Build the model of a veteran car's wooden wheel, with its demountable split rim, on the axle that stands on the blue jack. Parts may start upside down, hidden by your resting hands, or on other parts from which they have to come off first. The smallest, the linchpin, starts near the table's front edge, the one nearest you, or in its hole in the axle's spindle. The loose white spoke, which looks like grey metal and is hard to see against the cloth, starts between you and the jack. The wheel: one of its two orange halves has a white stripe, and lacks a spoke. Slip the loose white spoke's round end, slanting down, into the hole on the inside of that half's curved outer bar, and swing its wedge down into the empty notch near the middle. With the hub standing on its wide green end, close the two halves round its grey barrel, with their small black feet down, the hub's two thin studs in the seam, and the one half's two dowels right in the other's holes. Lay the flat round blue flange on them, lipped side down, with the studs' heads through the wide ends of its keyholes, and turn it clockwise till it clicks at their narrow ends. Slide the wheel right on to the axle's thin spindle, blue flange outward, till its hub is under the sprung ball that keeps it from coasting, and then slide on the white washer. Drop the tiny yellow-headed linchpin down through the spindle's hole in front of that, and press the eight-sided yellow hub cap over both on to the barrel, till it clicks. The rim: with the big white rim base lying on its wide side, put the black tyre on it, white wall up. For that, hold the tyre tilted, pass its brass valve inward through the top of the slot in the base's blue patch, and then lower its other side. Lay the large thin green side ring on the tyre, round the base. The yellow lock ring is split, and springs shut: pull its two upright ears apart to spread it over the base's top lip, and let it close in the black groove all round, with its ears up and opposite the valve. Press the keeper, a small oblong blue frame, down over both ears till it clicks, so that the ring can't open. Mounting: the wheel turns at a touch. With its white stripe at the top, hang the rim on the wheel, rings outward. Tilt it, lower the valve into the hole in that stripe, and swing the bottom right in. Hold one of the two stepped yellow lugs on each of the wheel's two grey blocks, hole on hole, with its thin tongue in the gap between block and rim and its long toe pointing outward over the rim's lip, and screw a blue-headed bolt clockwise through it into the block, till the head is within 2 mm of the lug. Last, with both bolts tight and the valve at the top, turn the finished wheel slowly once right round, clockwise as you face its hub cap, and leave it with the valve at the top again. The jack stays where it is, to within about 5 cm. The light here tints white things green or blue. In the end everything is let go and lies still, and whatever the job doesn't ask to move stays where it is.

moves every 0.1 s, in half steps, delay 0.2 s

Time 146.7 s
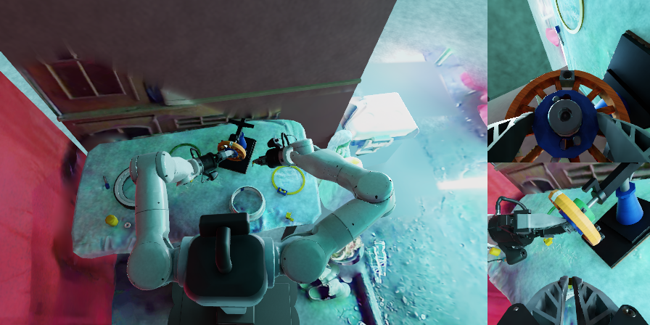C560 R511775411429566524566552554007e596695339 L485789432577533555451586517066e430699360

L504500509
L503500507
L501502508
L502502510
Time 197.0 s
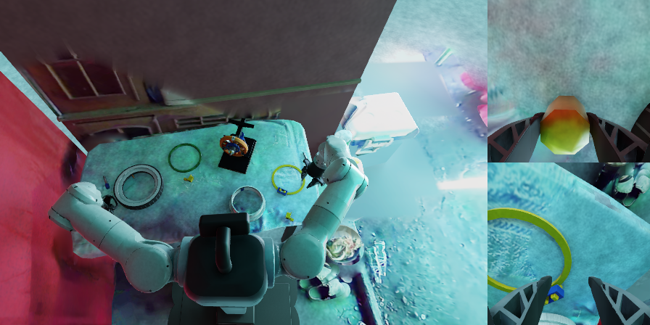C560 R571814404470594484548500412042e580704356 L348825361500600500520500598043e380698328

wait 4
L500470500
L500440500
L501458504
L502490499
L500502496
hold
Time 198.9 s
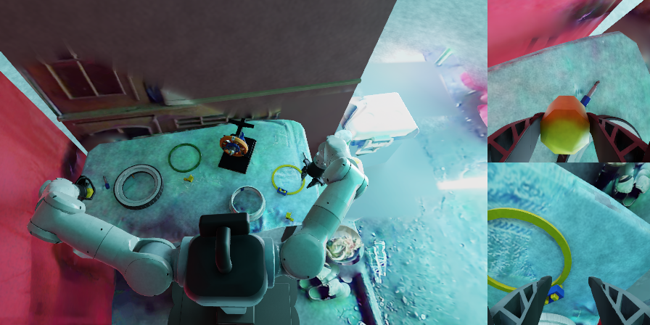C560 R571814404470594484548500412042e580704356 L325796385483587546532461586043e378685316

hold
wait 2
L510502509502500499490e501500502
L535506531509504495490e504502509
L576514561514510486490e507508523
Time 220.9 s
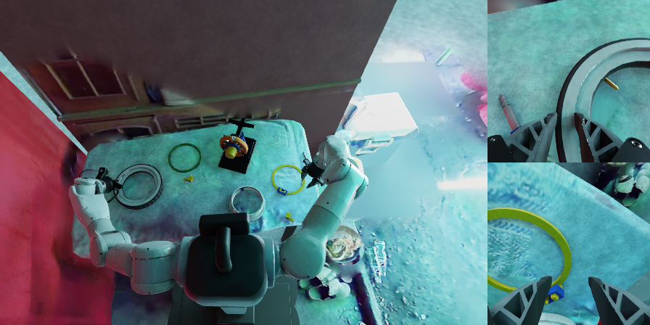C560 R571814404470594484548500412042e580704356 L345821410508582557599500486019e388752312

hold
L501472497
L501444497
L508446503501502502490
L519468506500504500490
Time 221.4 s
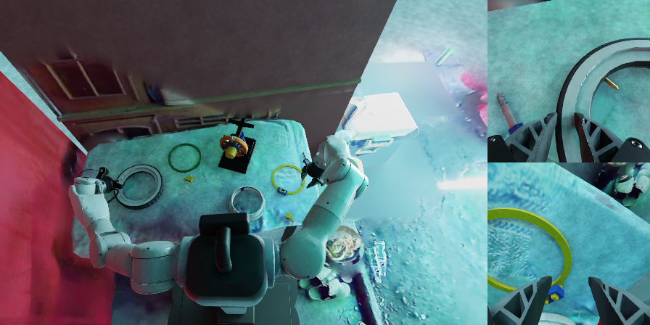C560 R571814404470594484548500412042e580704356 L346821409509582556599499486019e387752311

L528484500497504497490
L526482501497504497490
L524480502497504497490
L523482500497504497490
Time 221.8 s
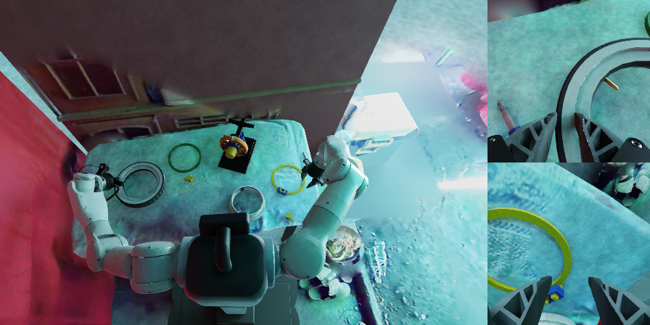C560 R571814404470594484548500412042e580704356 L350814409511583554599498484019e386752308

L513486501
L515490501
L522490500498502501490
L526490501
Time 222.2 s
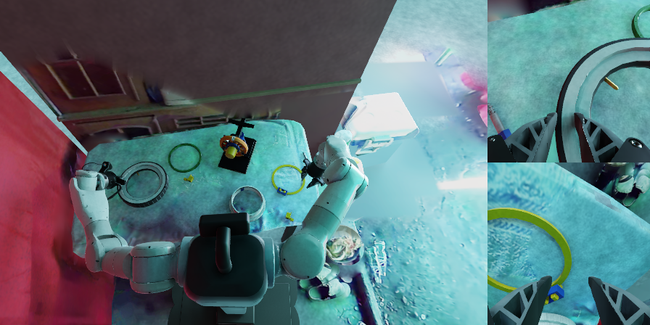C560 R571814404470594484548500412042e580704356 L354811409513584552598496481019e386752307

L529490502499502498490
L528492500
L529490502499502498490
L522492502
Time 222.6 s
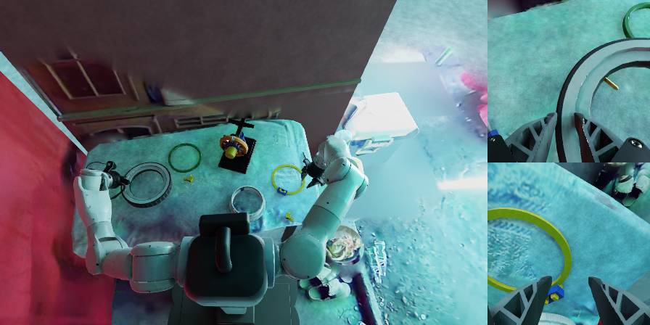C560 R571814404470594484548500412042e580704356 L359811408514585550598496480019e386753306

L522492502
L528494500499502498490
L530492501
L529492502499502498490
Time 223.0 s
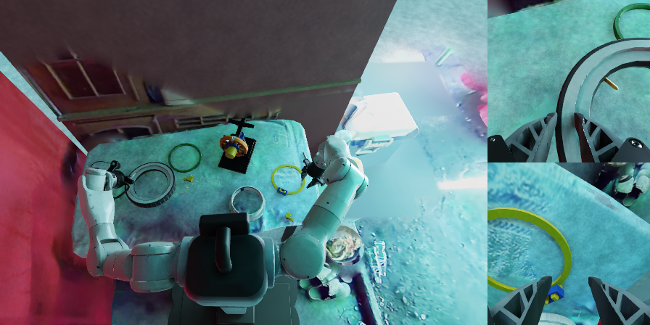C560 R571814404470594484548500412042e580704356 L364810408515586549598495480019e387754304

L530494501
L529492502499502498490
L522494502
L522492500
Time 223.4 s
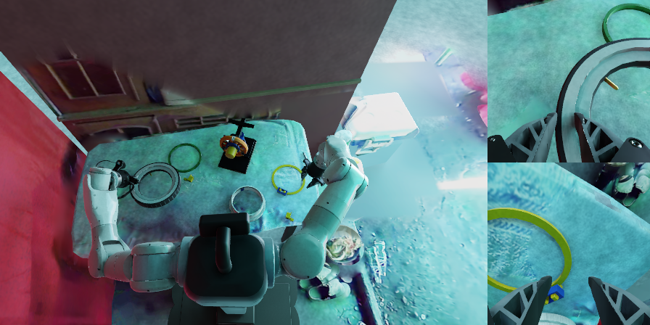C560 R571814404470594484548500412042e580704356 L371809408516586548597494478019e388756303

L528494500499502498490
L530494501
L530492501
L530494501499502498490
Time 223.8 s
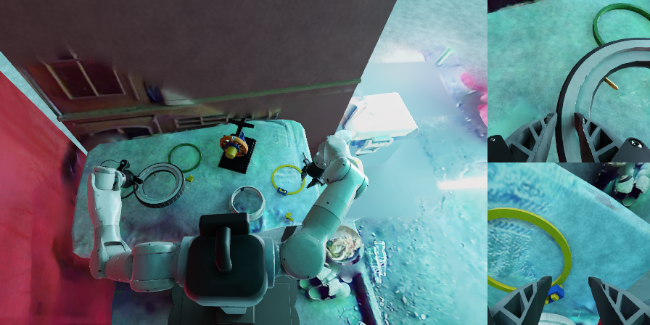C560 R571814404470594484548500412042e580704356 L376809408517587547597493477019e389757303

L527492503
L522492502
L522494500500502500490
L525496499
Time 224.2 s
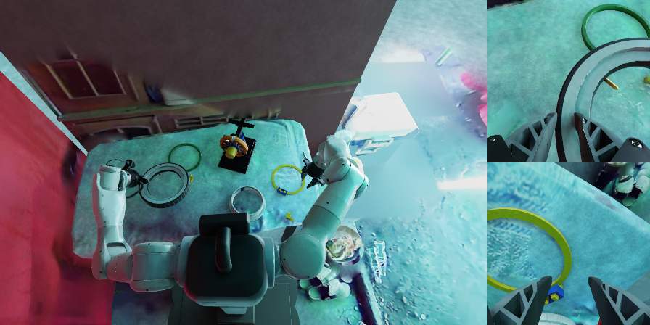C560 R571814404470594484548500412042e580704356 L381809408518587546597492477019e390758302

L530494499497500499490e436426488
L525494499e436422494
L524496495494498502490e452438499
L528498494e475464503
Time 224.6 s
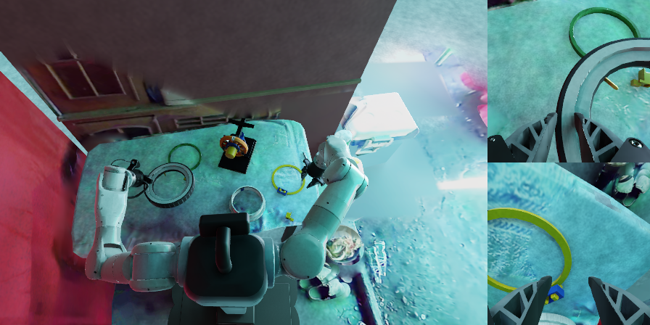C560 R571814404470594484548500412042e580704356 L388808408521586546596490475019e386754301

L521494499
L519492504500502500490
L524492502
L526492501500502500490
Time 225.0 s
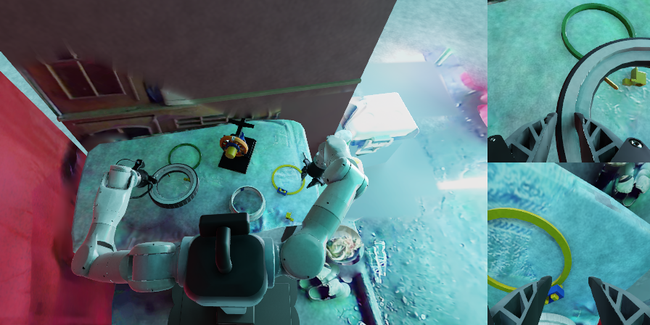C560 R571814404470594484548500412042e580704356 L392808407520587544597490476019e380747300

L526492501
L527492503498502501490e490480508
L527492503e491480510
L519492504
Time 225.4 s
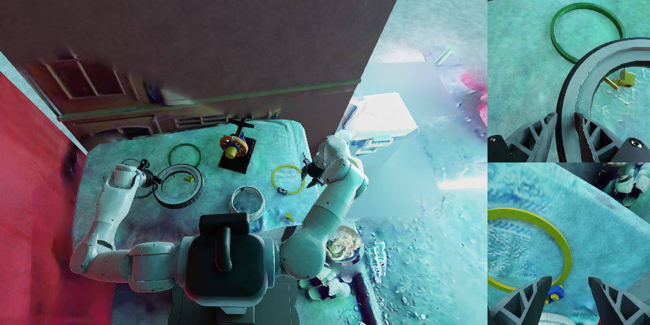C560 R571814404470594484548500412042e580704356 L399808406521588543596489475019e379745301

L522494502502502499490
L526494501
L530494499499502498490e495488508
L530496499e494484513
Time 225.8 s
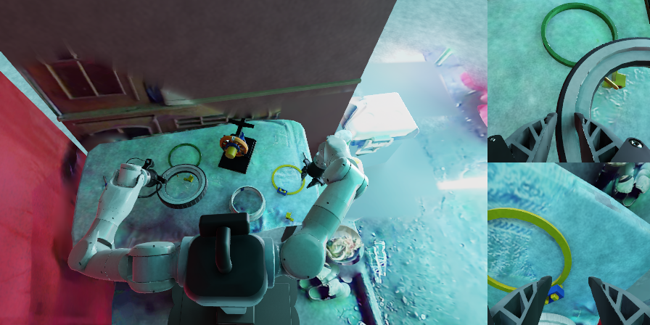C560 R571814404470594484548500412042e580704356 L403808407521588543596490474019e379743303

L523492504500502500490
L527492503
L523492504
L526494501
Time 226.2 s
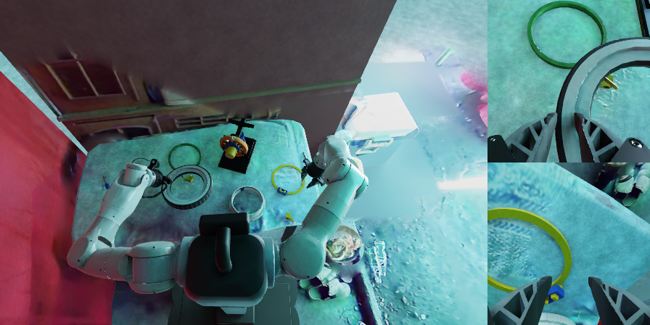C560 R571814404470594484548500412042e580704356 L408808406522589541596489473019e378742304

L526494501499502498490e494484513
L530494501e496482517
L521492505
L529494502500500500490
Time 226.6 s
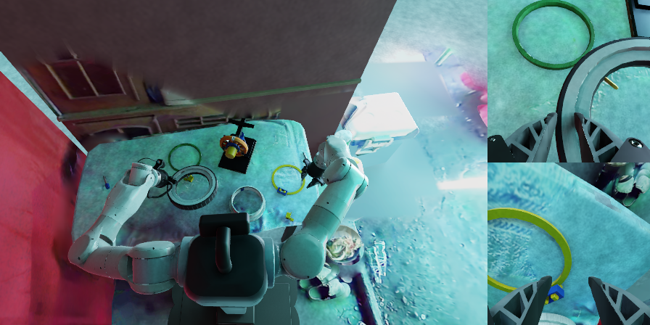C560 R571814404470594484548500412042e580704356 L415808406524589540595487472019e378742306

L532494501499502498490
L524494502e495482515
L520496503499500498490e491476516
L520494503
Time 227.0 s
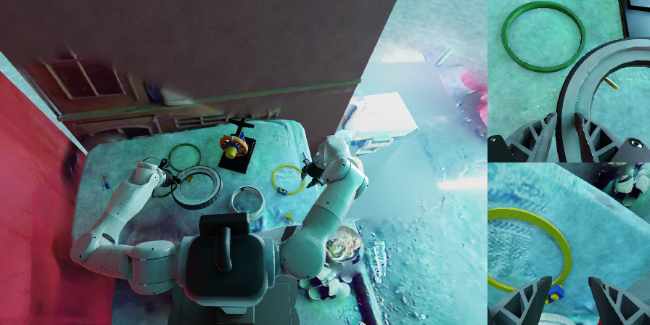C560 R571814404470594484548500412042e580704356 L421808406524589539595487472019e379742307

L527494503500502500490
L532494501
L529494502e498486518
L530494501499502498490e497478520
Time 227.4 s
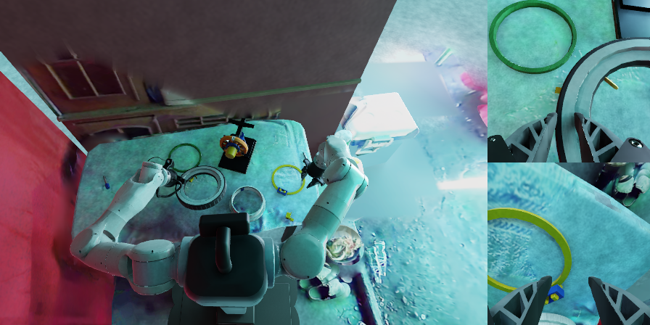C560 R571814404470594484548500412042e580704356 L425808405524589538595487471019e379741310

L517492504
L519494504
L527496503499500498490
L532496501e501486521
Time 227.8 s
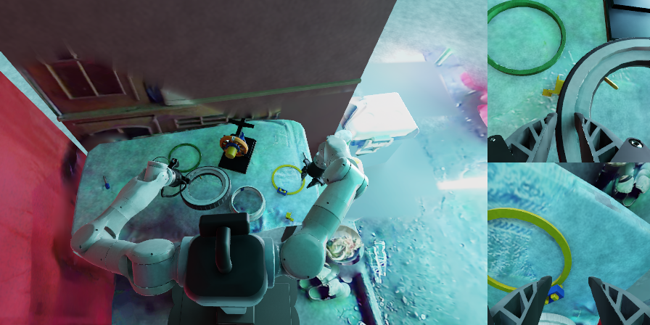C560 R571814404470594484548500412042e580704356 L431808405525589537595486471019e379739313

L529496502499502498490e498478522
L523492504
L525494503
L526496501499502498490
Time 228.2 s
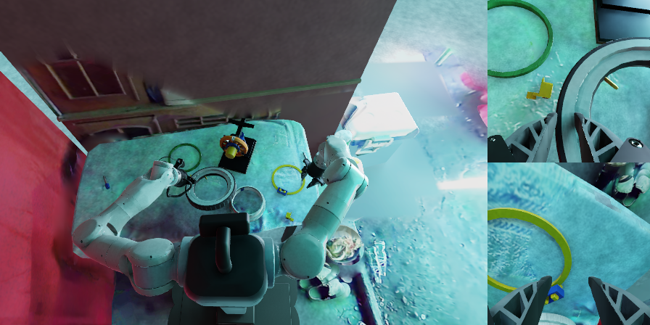C560 R571814404470594484548500412042e580704356 L437808405526590536594485470019e380738317

L524496502e501486519
L524496502e501482521
L525494503500502500490
L529494502
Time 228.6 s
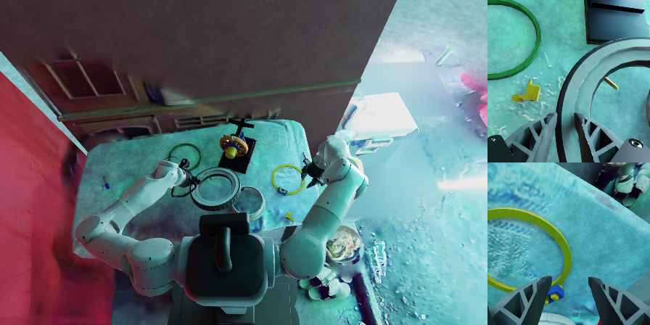C560 R571814404470594484548500412042e580704356 L442808405527590535594484469019e381738319

L529496502499500498490
L529496502499500498490e506488521
L524496502e503482520
L519494506500502500490
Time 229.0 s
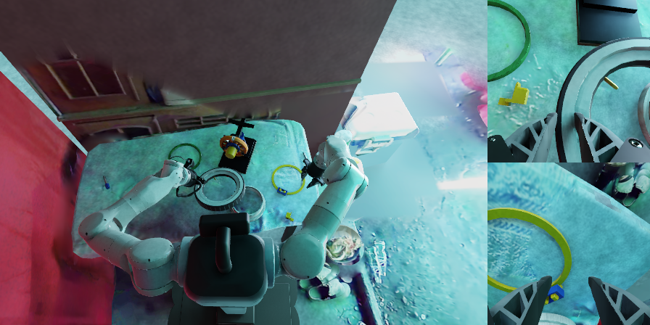C560 R571814404470594484548500412042e580704356 L447808404527590534594484469019e383738322

L527496503
L529496502499502498490
L526496501
L527496503497500499490e508488522
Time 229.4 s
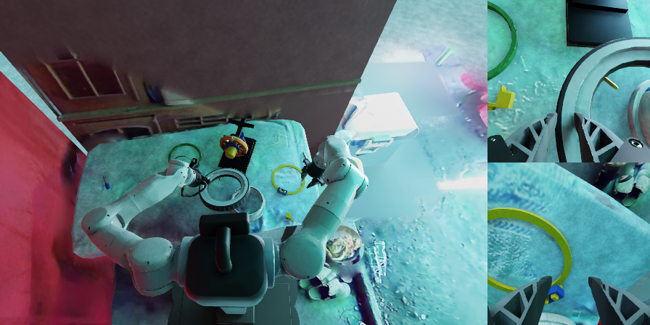C560 R571814404470594484548500412042e580704356 L453808404528590533593483467019e385736326

L529496502e509484524
L519494506
L520498503499502498490
L527498503
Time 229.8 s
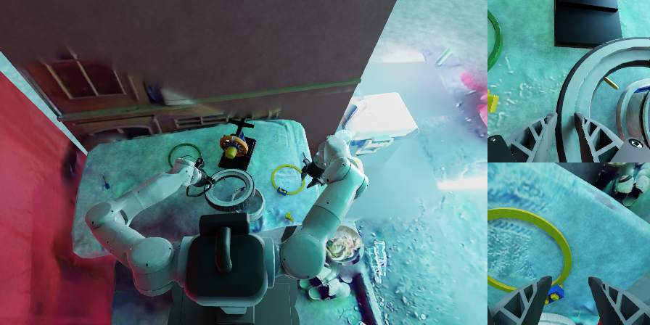C560 R571814404470594484548500412042e580704356 L459808404529591531593481467019e387736330

L529498502
L527498503499502498490e512490521
L524498502e510486522
L521496505499500498490
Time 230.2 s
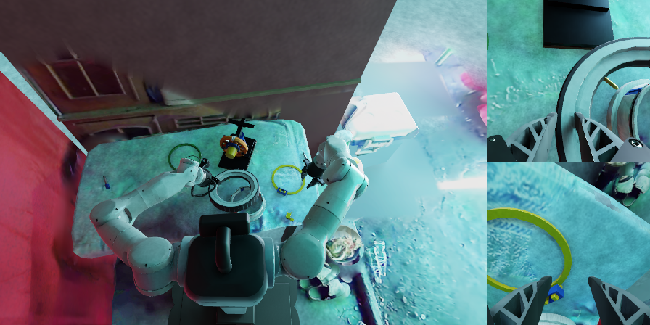C560 R571814404470594484548500412042e580704356 L465809404530591530592480466019e389736332

L522498502
L512496504
L512498504497502499490
L514500503
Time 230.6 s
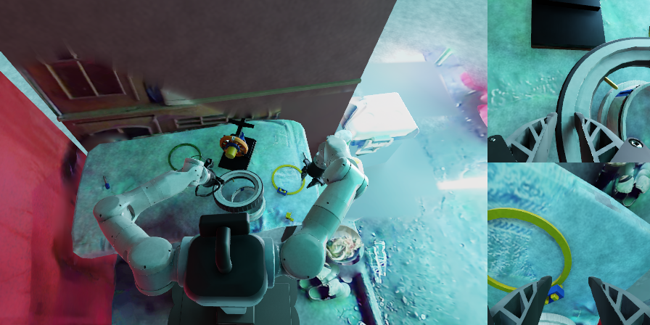C560 R571814404470594484548500412042e580704356 L469809403531591529591479465019e391735336

L516498503497502499490e508486514
L511498502e506484515
L511496507499500498490
L511498502
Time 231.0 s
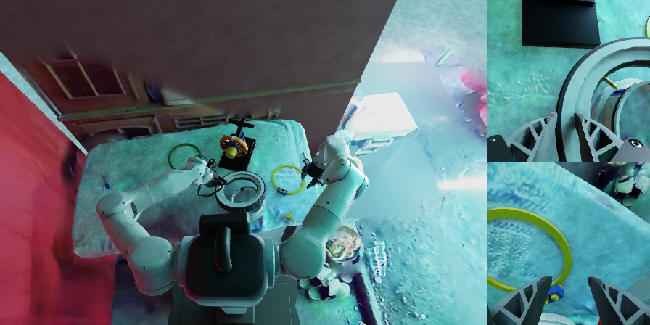C560 R571814404470594484548500412042e580704356 L472810403532591526591478464019e393735338

L510498503499502498490
L508498503
L508498503
L508498503499500498490e502484512
